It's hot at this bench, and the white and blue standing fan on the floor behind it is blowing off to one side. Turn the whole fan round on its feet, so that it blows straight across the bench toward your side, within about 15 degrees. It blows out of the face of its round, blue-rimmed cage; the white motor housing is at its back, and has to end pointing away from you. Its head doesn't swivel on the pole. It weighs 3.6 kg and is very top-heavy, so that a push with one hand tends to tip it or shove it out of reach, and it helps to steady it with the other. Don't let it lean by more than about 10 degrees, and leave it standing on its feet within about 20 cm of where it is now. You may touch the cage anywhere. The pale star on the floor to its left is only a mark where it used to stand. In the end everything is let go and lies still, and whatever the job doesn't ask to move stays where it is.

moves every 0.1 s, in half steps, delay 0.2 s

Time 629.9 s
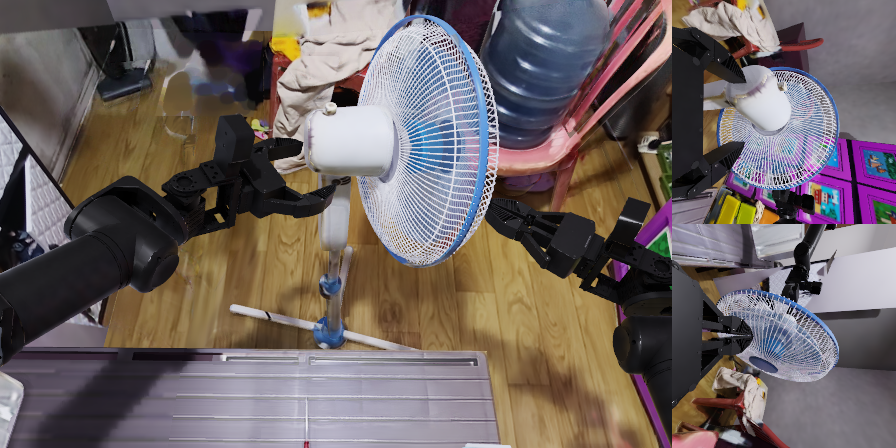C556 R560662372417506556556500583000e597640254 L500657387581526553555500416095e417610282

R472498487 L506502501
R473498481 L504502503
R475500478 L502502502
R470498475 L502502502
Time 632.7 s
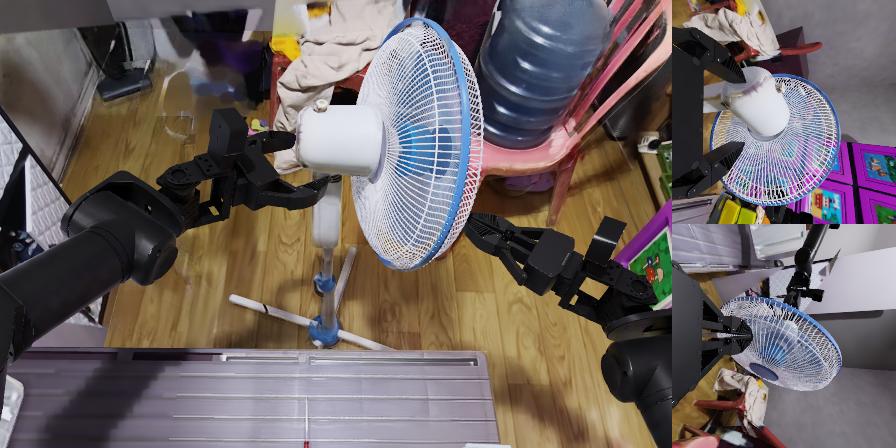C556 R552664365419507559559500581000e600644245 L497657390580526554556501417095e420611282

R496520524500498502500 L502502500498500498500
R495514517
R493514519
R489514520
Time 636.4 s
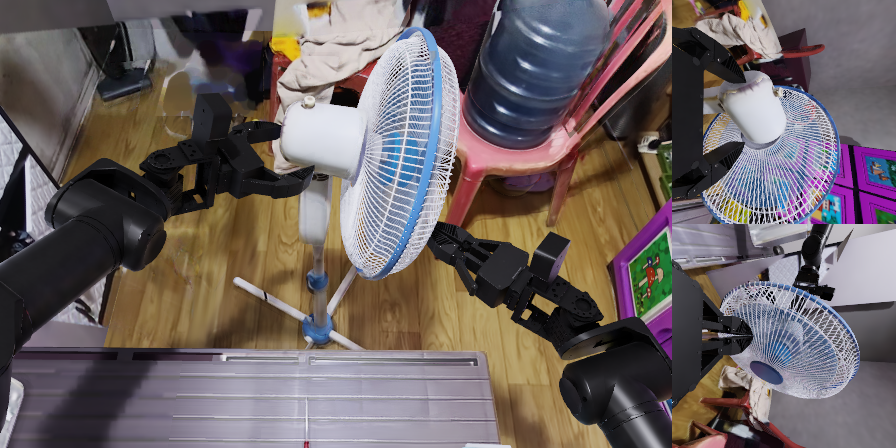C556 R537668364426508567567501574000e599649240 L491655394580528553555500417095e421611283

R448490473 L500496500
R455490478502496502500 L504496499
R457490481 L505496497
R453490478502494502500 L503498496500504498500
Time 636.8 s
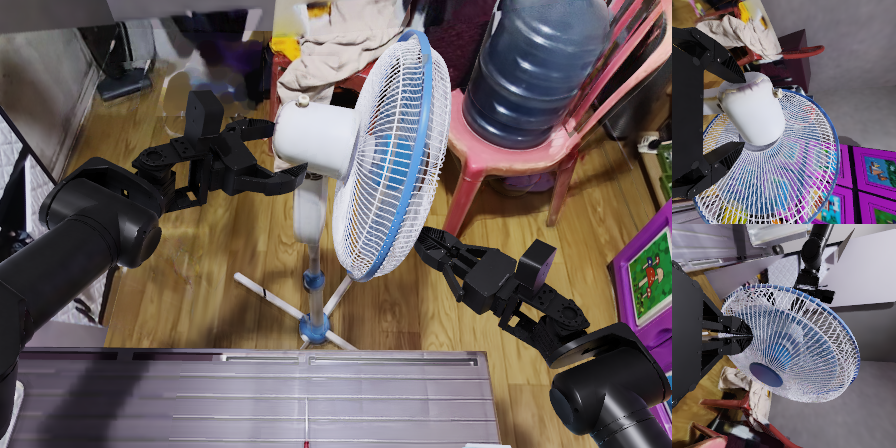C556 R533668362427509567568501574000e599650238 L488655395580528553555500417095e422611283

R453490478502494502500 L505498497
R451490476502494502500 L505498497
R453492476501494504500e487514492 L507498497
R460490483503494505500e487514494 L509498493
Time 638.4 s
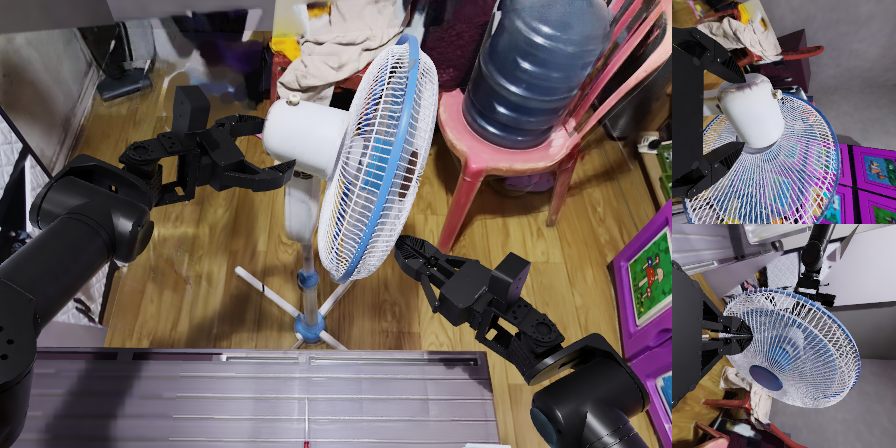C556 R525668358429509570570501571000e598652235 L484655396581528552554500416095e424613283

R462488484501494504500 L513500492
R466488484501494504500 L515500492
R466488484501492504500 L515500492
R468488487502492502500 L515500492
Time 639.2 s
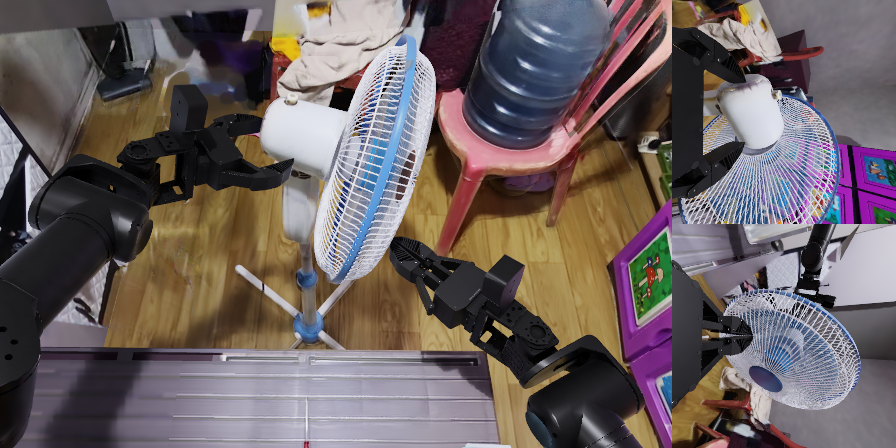C556 R523668357429509570570500571000e597652235 L483655397581528552554500416095e425613283

R470488487502494502500 L515500492
R470488487502494502500 L516500490
R472488487501494504500 L518500491
R473488490501494504500 L518500491
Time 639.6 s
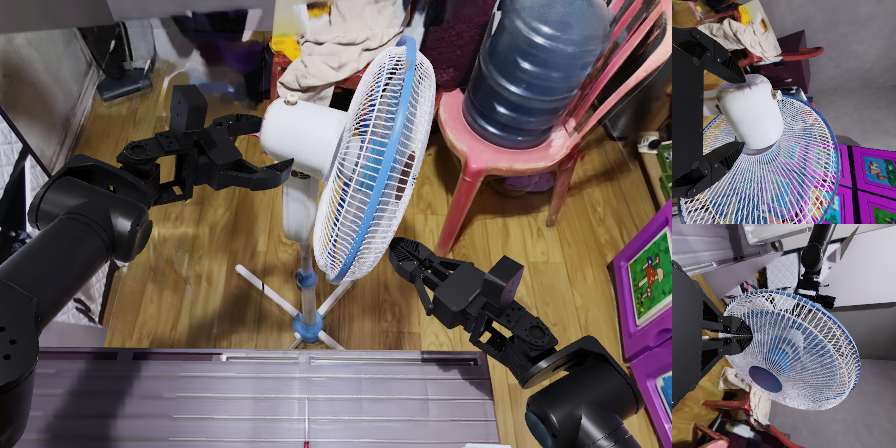C556 R522668357429509570570500571000e597653235 L483655397580528552554500416095e424613283

R473488490501494504500 L518500491
R473488490502494502500 L518500491
R473488490504494503500 L518500491
R473488490504494503500 L518500491
R474488488501494504500 L518500491500506498500
R474488488501494504500 L518500491
R473488490501494504500 L518500491
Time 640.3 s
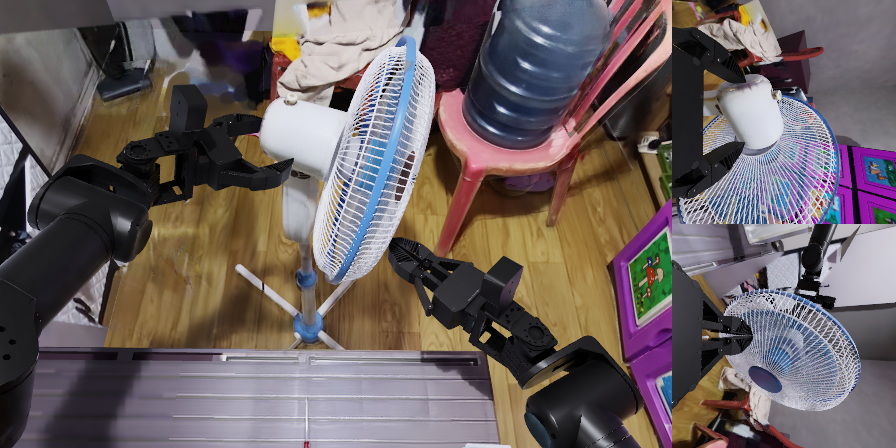C556 R522668357429509570570500571000e597653235 L483655397581528552554500416095e425613283

R473488490501494504500 L518500491
R473488490502494502500 L518500491
R486488489499496504500 L510498491
R497486491 L502498490
R509486495497500504500 L493498491
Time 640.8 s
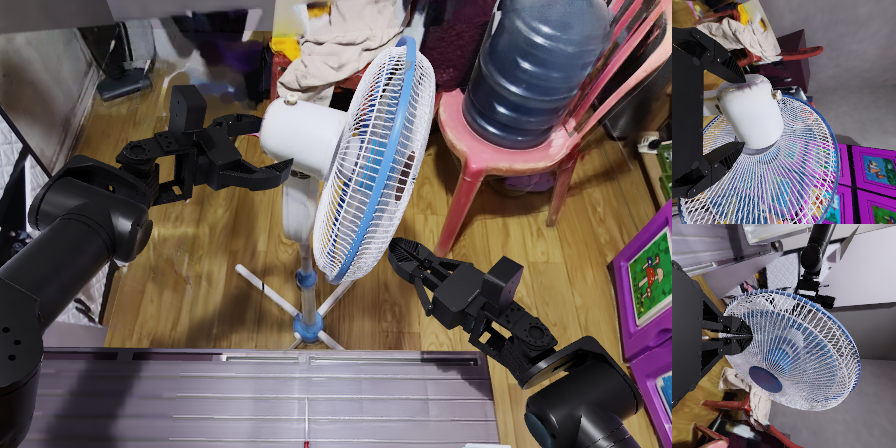C556 R522668357429509570570501571000e597652234 L483655397581528552554501416095e425614283

R520488501 L487498494500502500500
R530494503496504501500 L482496497
R532498503494506501500 L478496500
R530496505496506501500 L471494503502496502500
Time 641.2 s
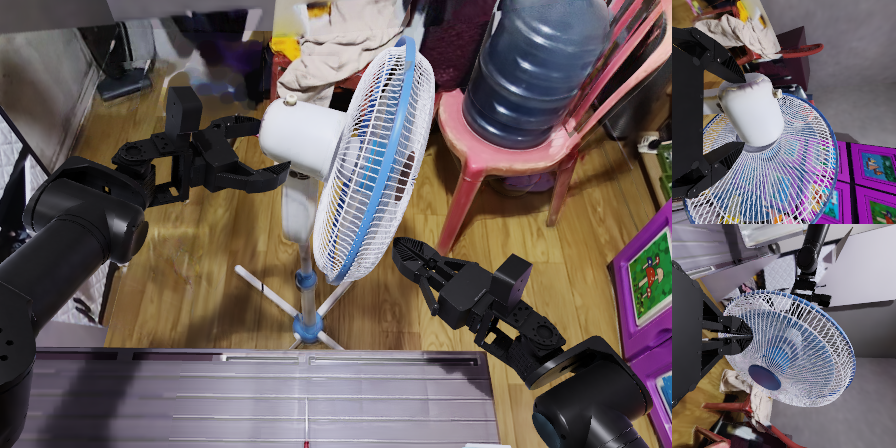C556 R524667356429509570570504571000e599651233 L482655395582528550552500415095e423613283

R525490506494506501500 L476494496504492503500e451482490
R523484506491508503500 L482494485504492501500
R521474508491508503500 L494494477504494499500
R519478507491506503500 L493494479504492499500
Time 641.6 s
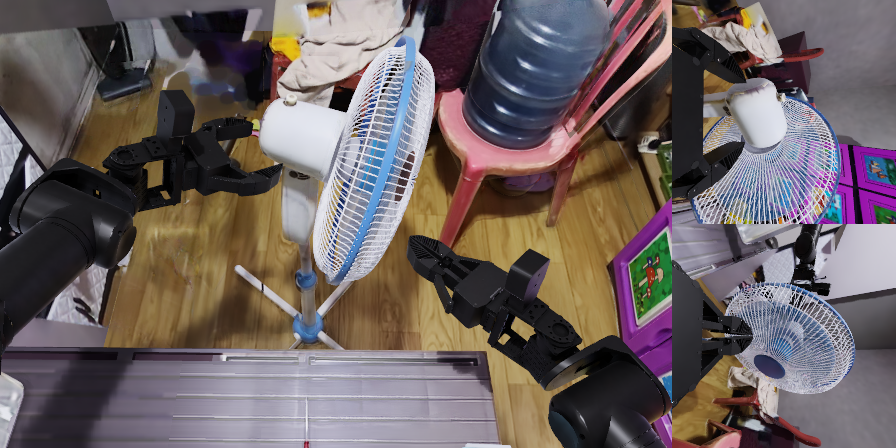C556 R530666357432512572573508567000e602650232 L479655394580528553555501416095e417611281

R521476508493506503500 L491496478504492499500
R515482507496506501500 L492496487
R513480508496506501500 L494498487504494501500
R513478510491506503500 L494496487506492501500
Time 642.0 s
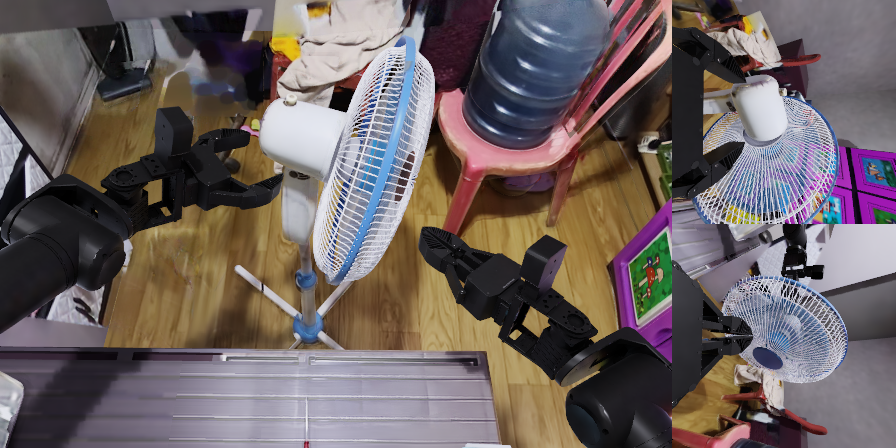C556 R534662358435515575576514563000e604647232 L479655389578526557558503419095e407609278

R516470513491508503500 L493498479504492501500
R516468513493508503500e499500504 L495498479504492501500
R514470511493508503500e497500506 L495496479504492501500
R509478508495506503500 L496496487502494500500
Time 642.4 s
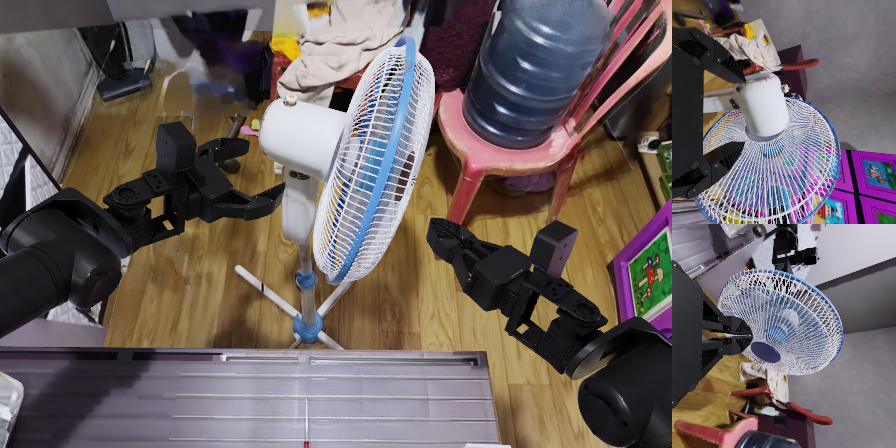C556 R537659360439519577579519558000e606646233 L479655386575525561562505422095e403607276

R507478509496504501514 L496496489504494501500
R510476514493506503509 L494496487504492501500
R512468516493508503507 L495500481504492499500
R512468514493508503500 L497498479504490499500
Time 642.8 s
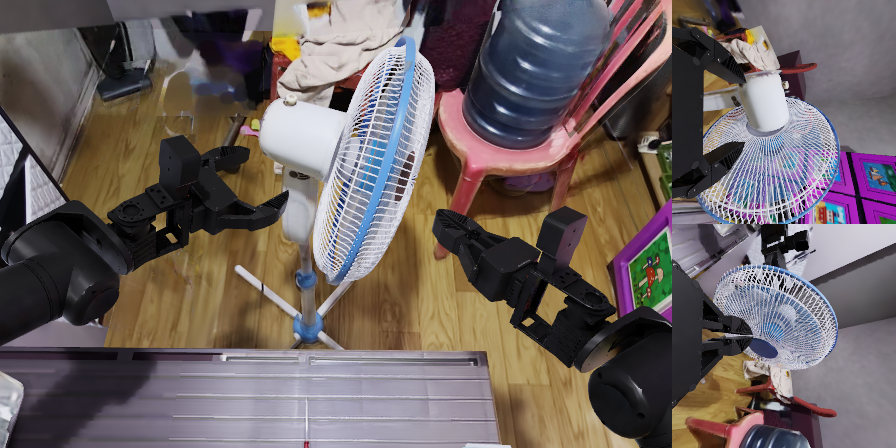C556 R539655362442522578581523553004e605645234 L480655382572524565566507425095e399606274

R510468514493508503500 L497500479504490501500
R506476511498506502500 L496498487
R502476511498504502520 L496496489504494501500
R504476513494506501520 L496496487504492501500
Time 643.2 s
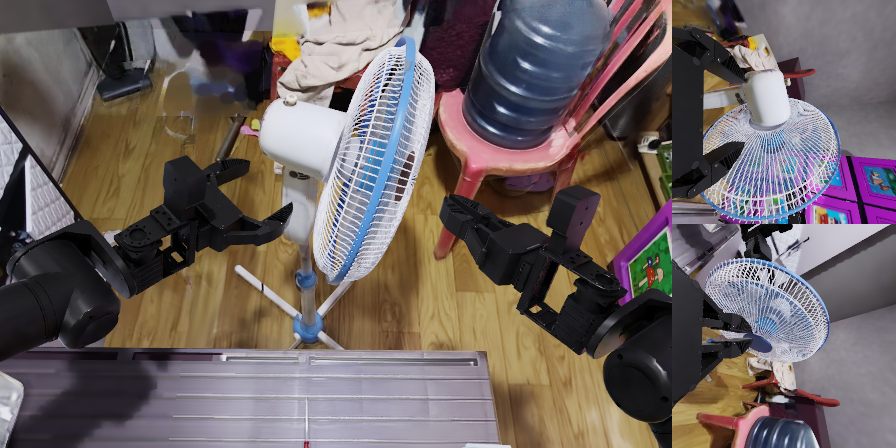C556 R542650364446525580584527547008e606644237 L481656377568523569569509429095e396606272

R507468517494508501516 L499500480504492501500
R508468515493508503506 L497498481504490499500
R508470515493508503500 L499500480504492499500
R506480513496506501500 L498502488
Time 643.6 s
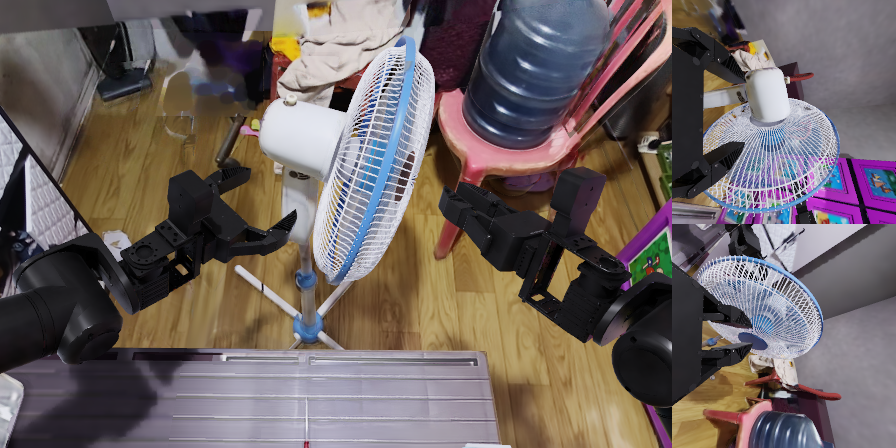C556 R542646366450529581586530542027e605643240 L482656374565521573573511432095e394606271

R504480513496504501520 L496502489502494500500
R506478515493506503520 L494500487504490501500
R507468519493508503516 L499500480504490501500
R505470519494508501506 L501502480504490501500
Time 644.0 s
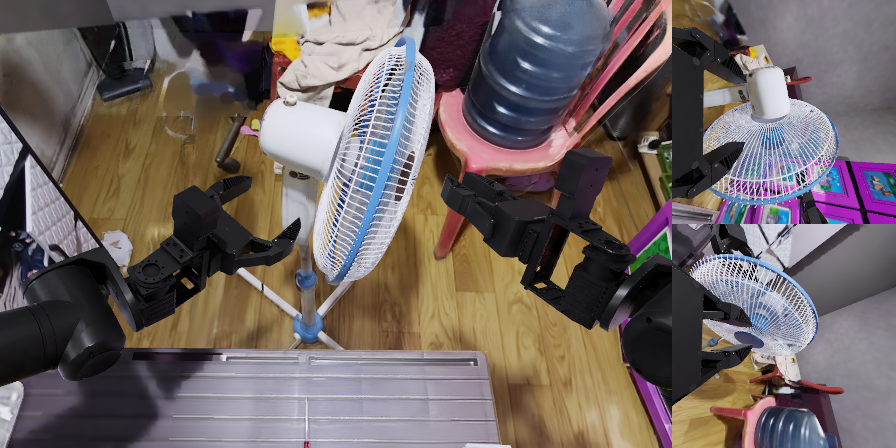C556 R544642369453532582587533537036e604641244 L483656371562519576576513436095e393606270

R505470519494508501500 L501502480504492501500
R504480513496504501500e485500520 L498502488
R504480513498504502520e482500521 L496502489502494500500
R503478517496508501520 L496500487504490501500
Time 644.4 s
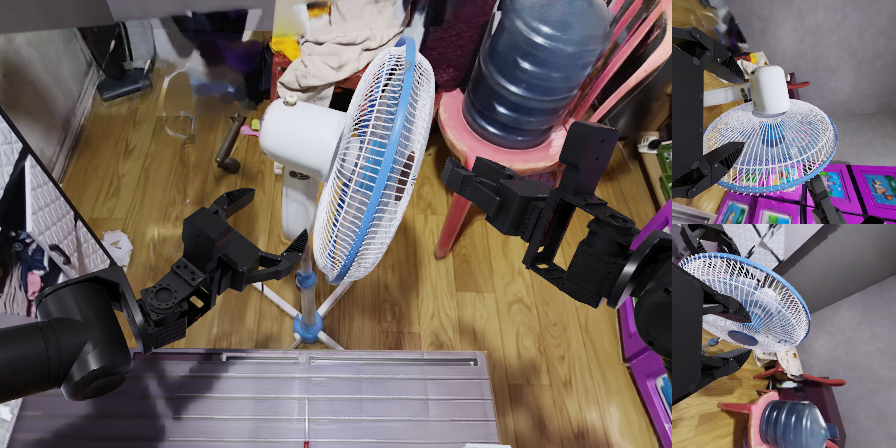C556 R545637372457536583588535531047e601639250 L484657366558518580579515440095e392607269

R501470518494508501516 L503502480504490499500
R501470520494506501506 L503502480502492498500
R503472521494506501500 L504504478502492500500e505496505
R500482512496504501500 L500502488502494500500e505494505
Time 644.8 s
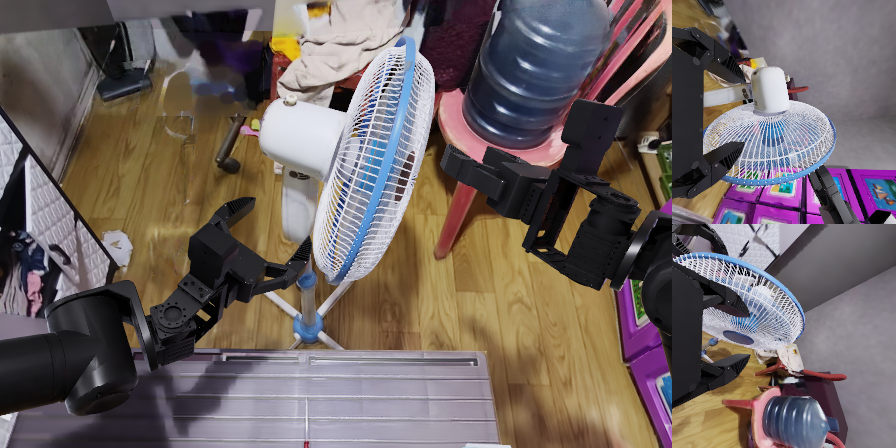C556 R545633375461539583590536525066e598638255 L485657363553516583582516445095e392607269

R498482514496504501520 L504500488504496501500
R499482518494506499520 L500498488504492501500
R497474520494506499516 L505502481504492501500
R497474520494506501507 L507504481504492501500
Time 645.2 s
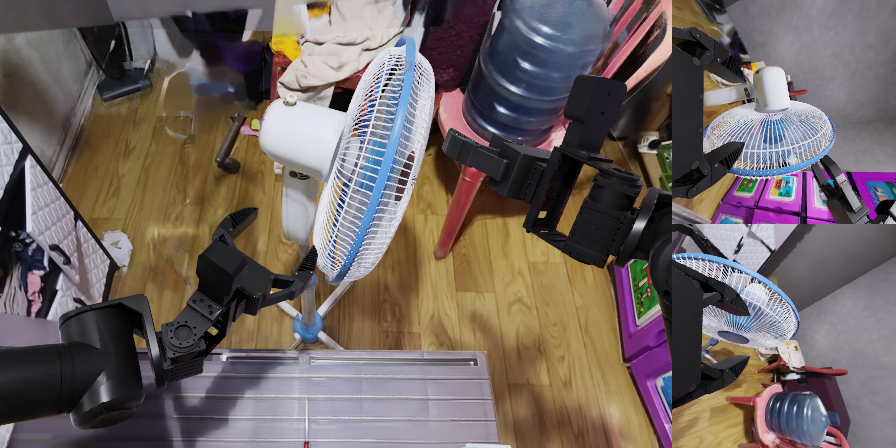C556 R546629378464543583591537520075e595635260 L486657359549514586584517449095e393607270

R497474520494506501500 L507506481502492500500
R498484514496504499500 L502504488502494500500
R496484513496504499507 L502504490502494500500
R495484517494506499507 L502504488504492501500
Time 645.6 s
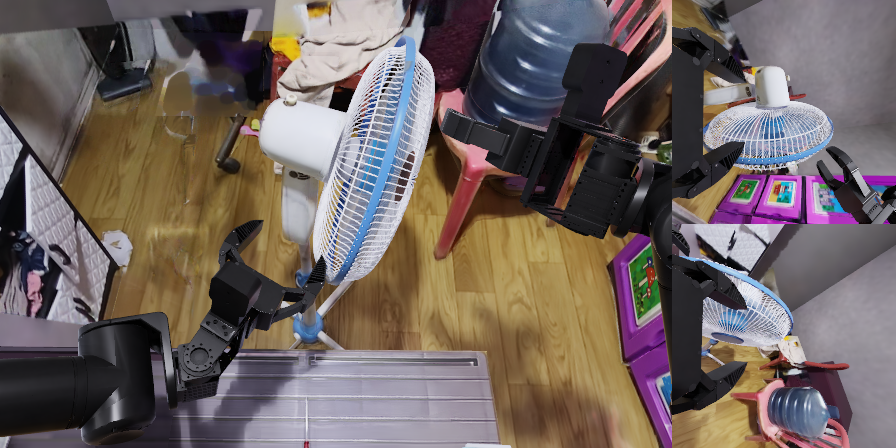C556 R546625381468546582592538515087e592631266 L489657355545512588587518453095e395609271

R490476521494506499506 L509504481504492501500
R492476521494506499500 L507506481502492502500
R492476521494506501500 L509506481504492503500
R496484513 L504502490504494501500
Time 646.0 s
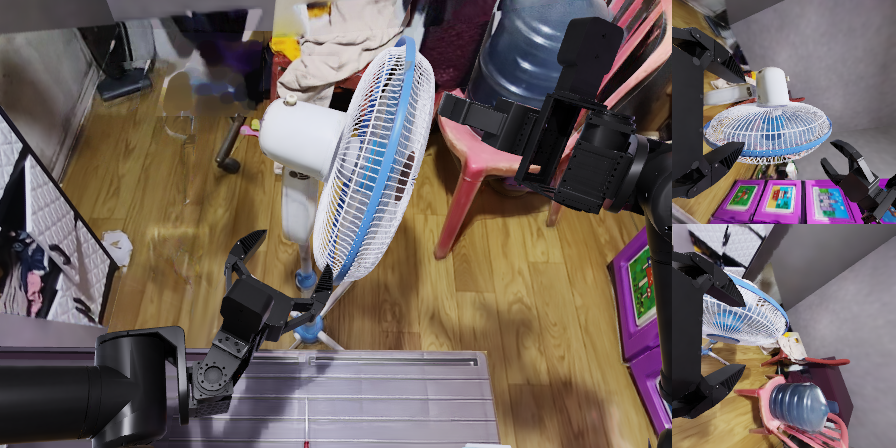C556 R545621385472550582593537509094e588627270 L490658352541510591589520458095e397611272

R493486515494502499500 L506506491502494500500
R493486519492504497500 L504504490502492500500
R486478522494506499500 L513504484504492501500
R489480520494506499500 L511502486504490501500
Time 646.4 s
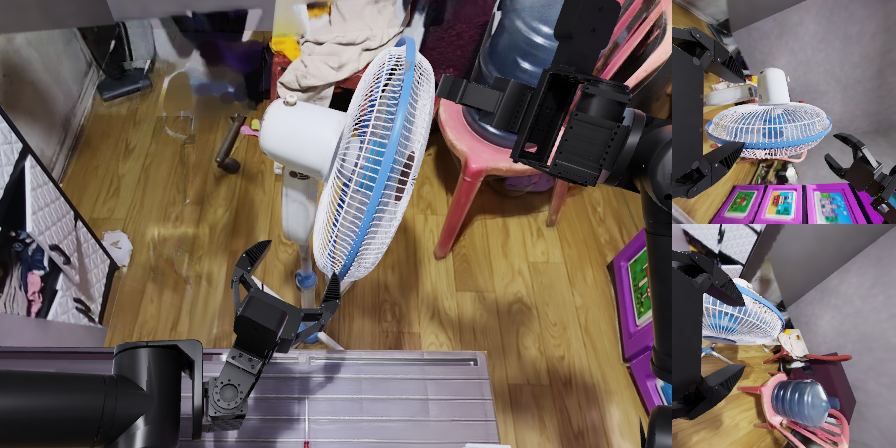C556 R545618388475554580593537505094e585622275 L492659349536508593590521463095e400612273

R488480522494504499500 L512504486504492501500
R493486515 L505502493
R493488515494504499500 L507504495502494500500
R491490519492506497500 L507502495504490501500
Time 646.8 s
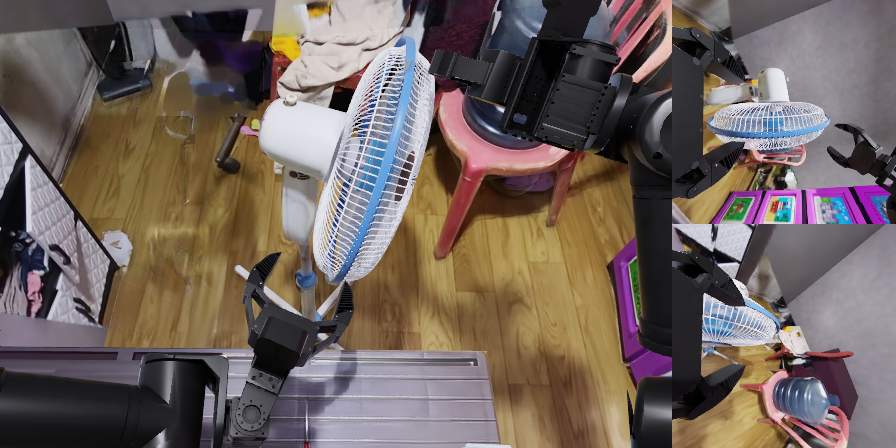C556 R543614392478557579593536500094e580615279 L495659345532506595592522468095e404615275

R483482519494504497500 L515504492504492501500
R489486518494504499500 L511504496504492501500
R491488517496504499500 L507502497502494500500
R491490517496504499500 L507504497502494500500e509522495
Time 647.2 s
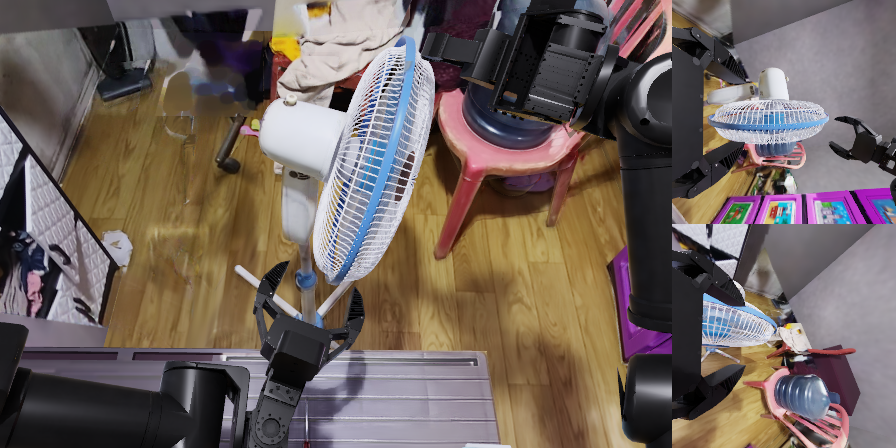C556 R541612395482561577594534496094e576609282 L498660343527504596593523473095e408618276

R490492513 L502502498502494500500e503526492
R490492511498500498500 L504504501
R492496511 L503502505502496500500
R490496511 L503502505
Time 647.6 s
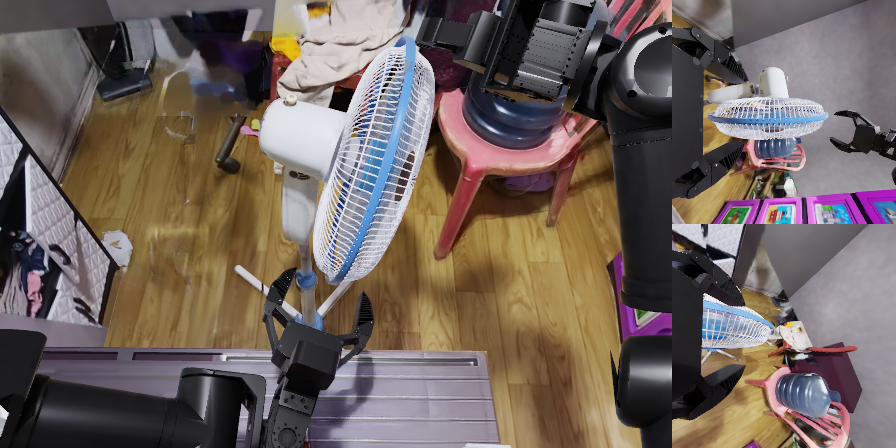C556 R540611398484563576594533493094e573603284 L501661342525503597594523475095e410621276

R492496511498500500500 L503502505
R490494509 L501500504e499520492
R491494507 L499500504502496500500e498524489
R493498507498502498500 L497504504
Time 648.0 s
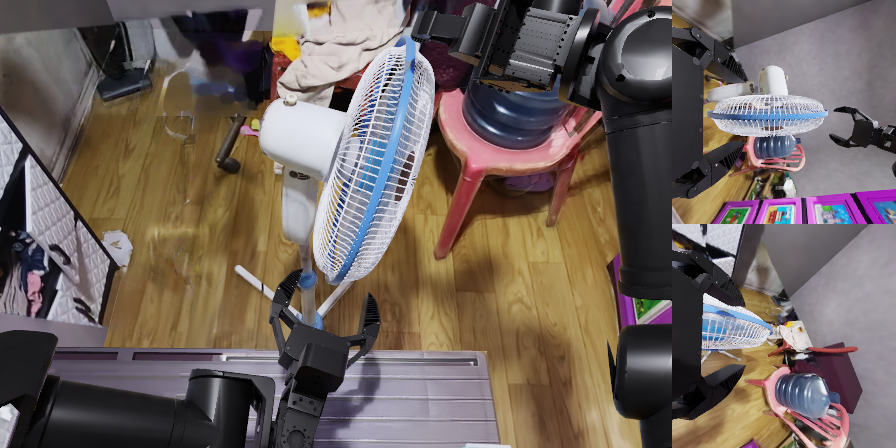C556 R539610400484563576594533493094e571599285 L503661342524502597594524476095e412623276

R495498507e498474502 L499504506
R492494509e498474500 L501502506
R503498509 L499500506500496500500
R497498508 L499500506e500522490
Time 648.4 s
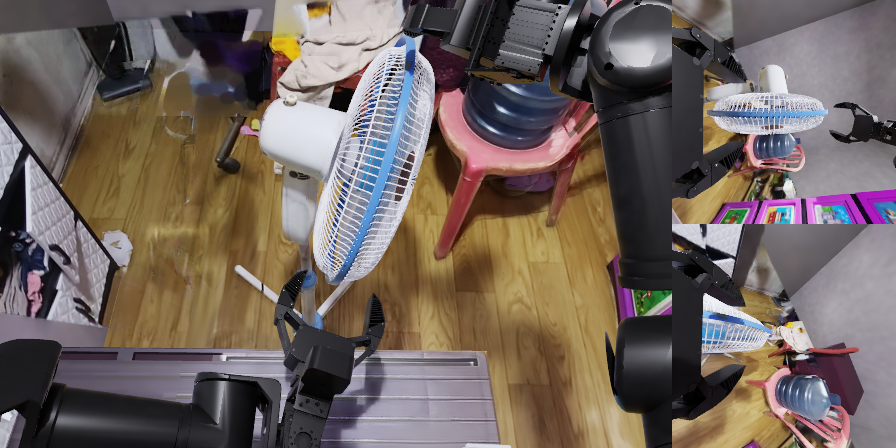C556 R537609402484564575594532492094e569596285 L504661342523502597594523477095e413626275

R491496507 L501502504e498526486
R493496507498500500500 L497506504500496500500
R495496507 L499502506
R493496507 L499502506
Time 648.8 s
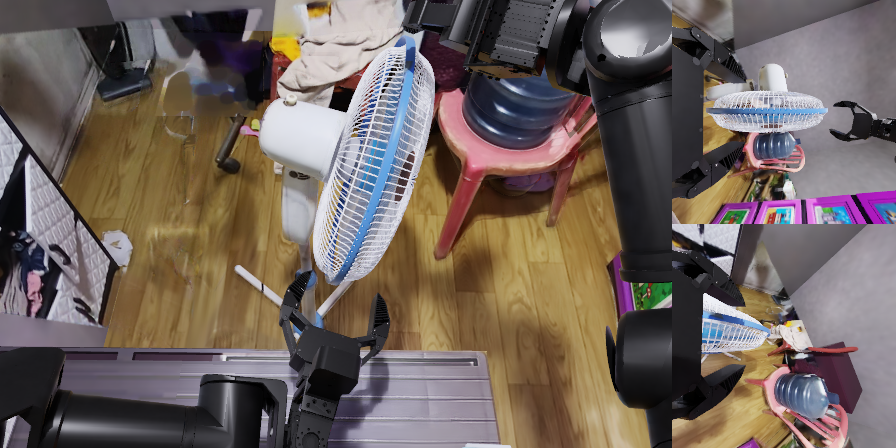C556 R536609403485564575595531492094e568593285 L506661342522502597595523478095e413629274

R495498505 L497500506
R496498501 L493500505e497512493
L493500505e495510493
L491502505
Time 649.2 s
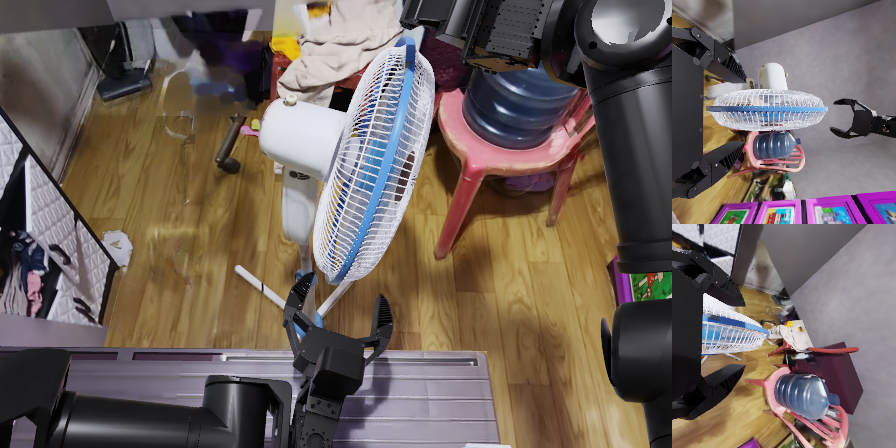C556 R536608404485565575595531491094e566589286 L507662342522501598595523478095e414630274

L493500505
L493500505
L495502503
hold
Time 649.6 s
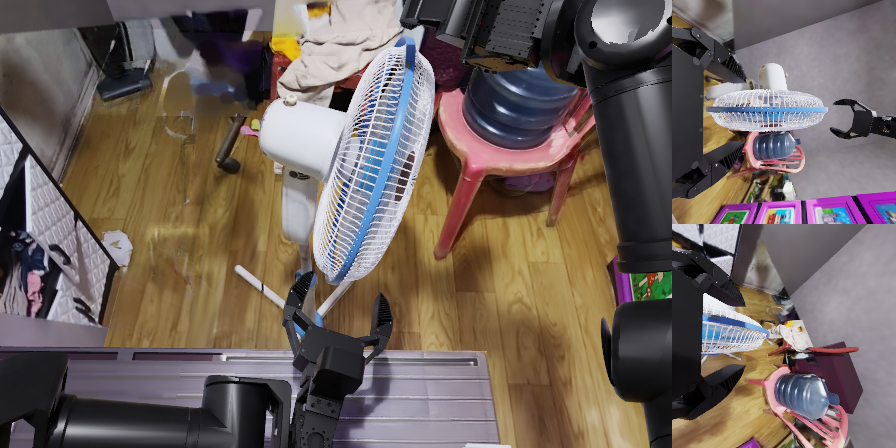C556 R536608404485565575595531491094e566589286 L506662342522501598595523479095e414631273

hold
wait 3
Re515480496
Re530462491
R522504504500502490500e533448485
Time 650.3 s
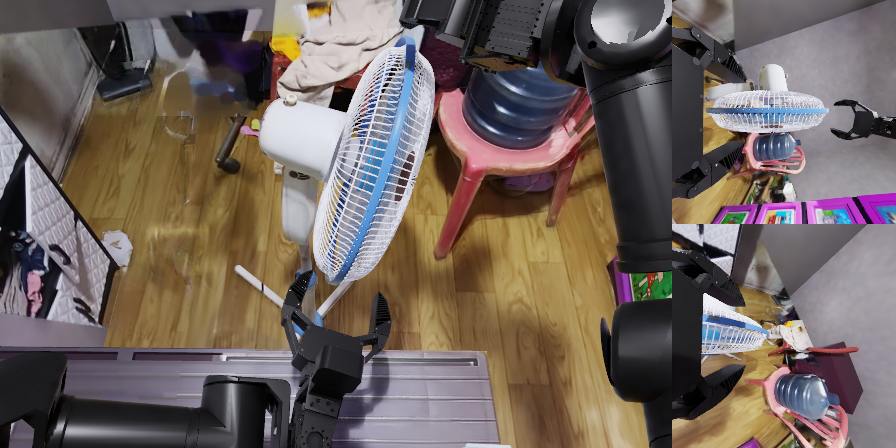C556 R534608404484565574594533492094e566589286 L506662342521501598595523479095e414631273

R523506506501504492500e527438484
R535490512504508499500
R547490512502510498500e522466487
R533492508502508502500e518474491
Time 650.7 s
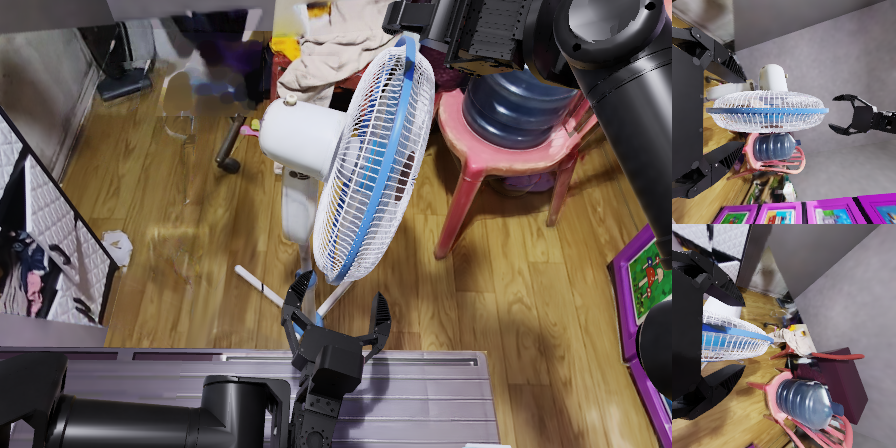C556 R530609403483566573595530495094e569583284 L506662342521501598595523479095e414631273

R539484510504508499500
R533488509504508503500
R529486509503508505500
R529488509503508505500
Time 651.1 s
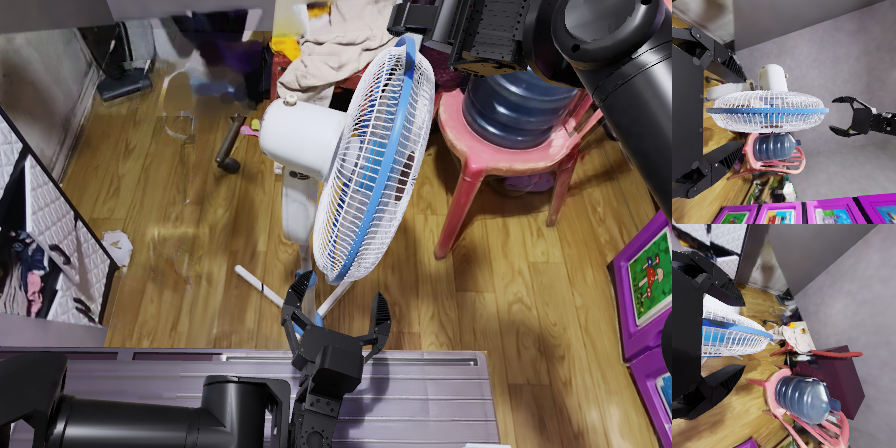C556 R532610403485566573596529494094e571580283 L506662342521501598595523479095e414631273

R521492506
R508496503
R506496503
R504498501
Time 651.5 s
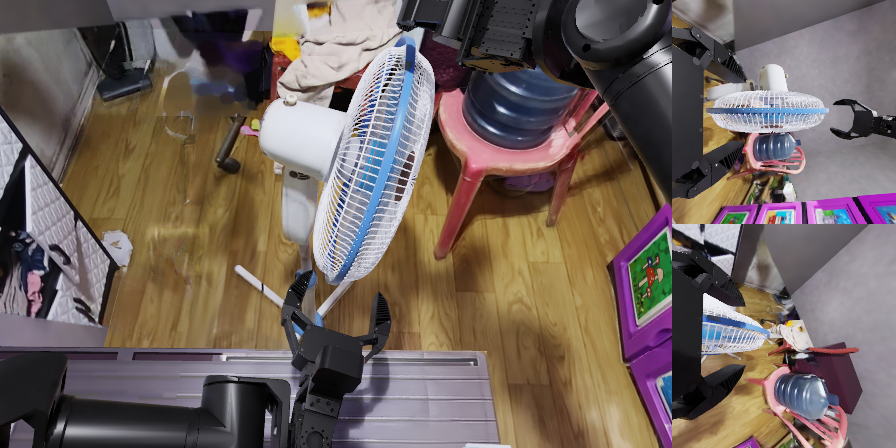C556 R535608404486565575595530492094e572579283 L506662342521501598595523479095e414631273

R504498501
hold
hold
hold
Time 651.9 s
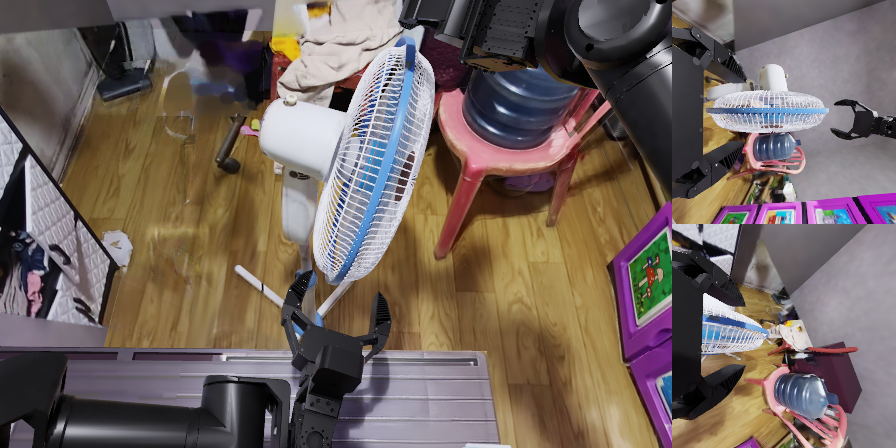C556 R535608404486565575595530491094e572579283 L506662342521501598595523479095e413632272

Le493524483
Le487546465
L496502497e487558455
Le492560450
L496500501e495564444
L491502503e498568437
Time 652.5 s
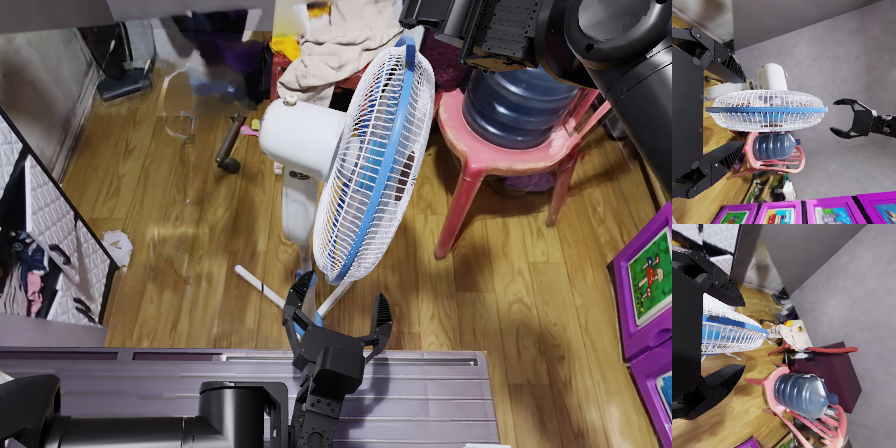C556 R535608404486565575595531491094e572579283 L507662342522501598595523478095e412638267

L487504504e501568431
L485504506e506568428
L485506506e512568425
L487504506e519566422
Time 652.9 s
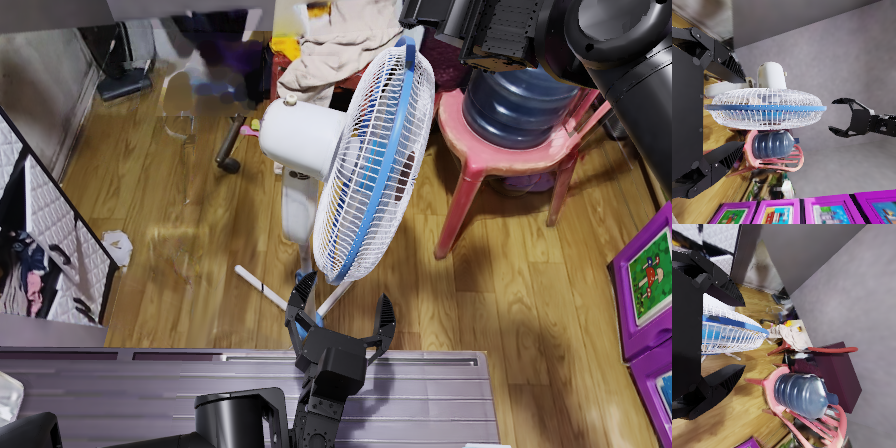C556 R535608404486565575595531491094e572579283 L507661341523501597595523478095e412648258

L485508506e525562421
L483508507e529558420
L483510507e530550426
L481510505499494504500
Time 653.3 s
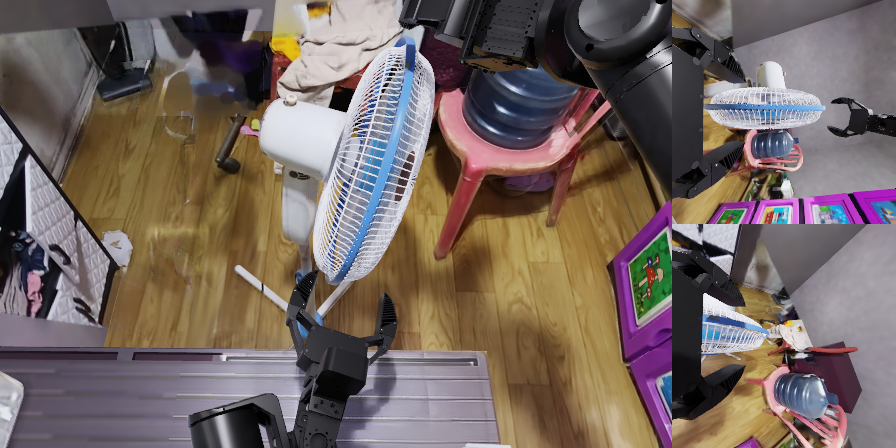C556 R535608404486565575595531491094e572579283 L508661341523500597595523478095e415657248

L485508504
L489504504
L495502503
L496502501
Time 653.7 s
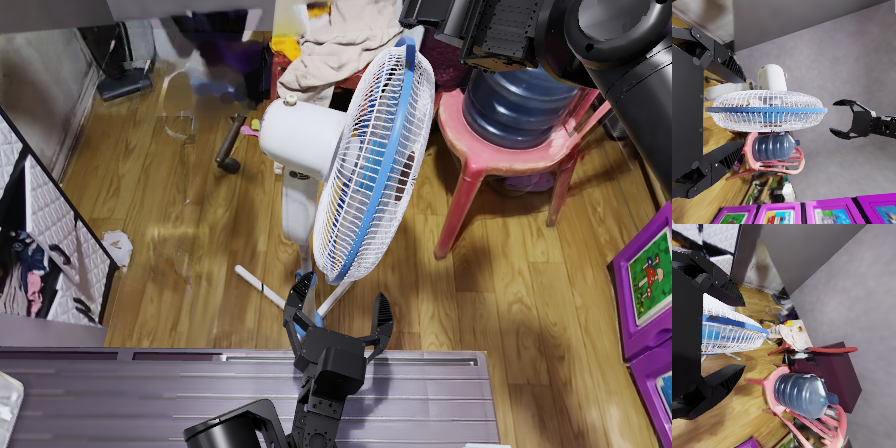C556 R535608404486565575595531491094e572579283 L506661342521501598595523480095e417661242

hold
hold
hold
hold
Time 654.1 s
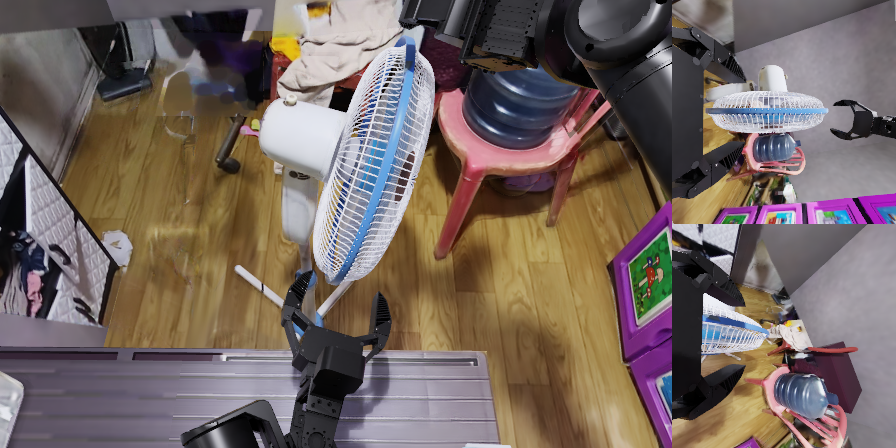C556 R535608404486565575595531491094e572579283 L506662342520501598595524480095e418663240

hold
R499512506 L503500509500494498500
R496522510 L507500517501488496500
R496532512 L509502522503486494500
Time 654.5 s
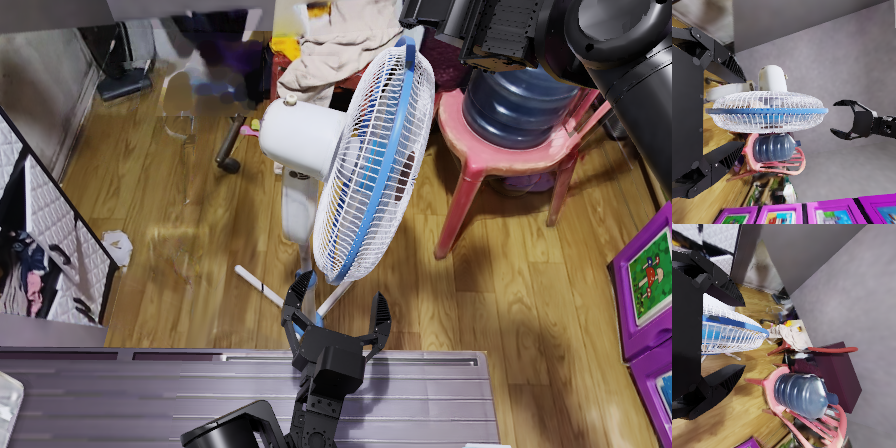C556 R535608404486565575595531491094e572579283 L506662342520501598595524481095e419663240

R499522508 L506500515503490496500
R499522506 L504502515503490496500
R499522508 L503498519503486496500
R495528507 L503500521503486496500e531496521
